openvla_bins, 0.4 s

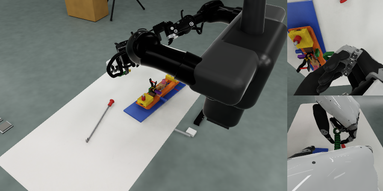R -67 -164 1156, -48 86 -16, -80 -36 48, 87, tips -34 88 226, -23 191 198, -40 120 158, -60 125 150, -80 130 142. L -98 -113 1156, 33 46 82, -68 -49 55, 17, tips 36 129 221, 32 162 207, 41 123 159, 61 128 151, 82 134 144. Camera 841, 0 -76 -65

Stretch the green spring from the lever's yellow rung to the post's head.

197 98 241 135 140 162 248 128 128 128 128 128 128 128 128 128 128 128 128 128 128 128 128 128 128 128 128 128 0 128 128 128 128 128 128 128 128 128 128 128 128 128 128 128
